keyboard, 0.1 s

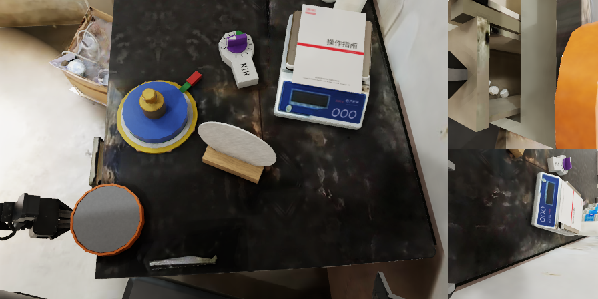R 291 587 25, 0 59 81, 100 0 0, 107. L -313 838 142, 81 58 5, 6 0 -100, 0. Camera 719, 0 93 36, 100 0 0

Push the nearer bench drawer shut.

L> d4
